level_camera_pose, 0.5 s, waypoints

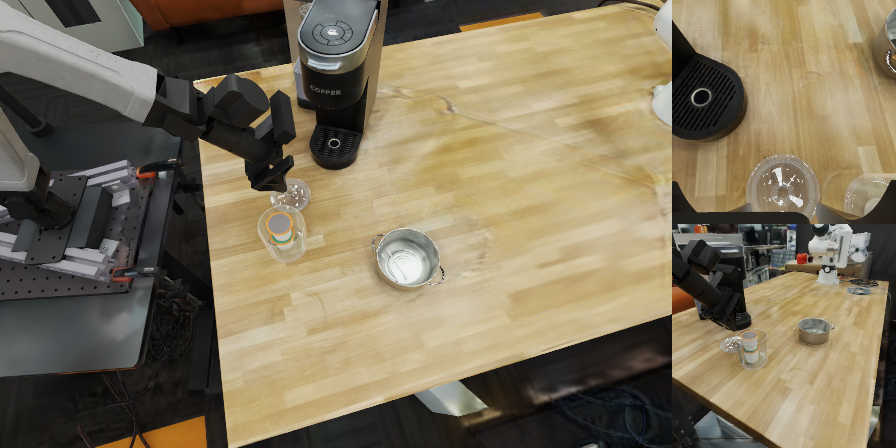R -120 579 403, 63 77 12, 18 0 -98, 58. Camera 664, 0 89 45, 100 1 0
R470645351563577512518500402058

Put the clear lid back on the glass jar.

R473657352563577512518500402058
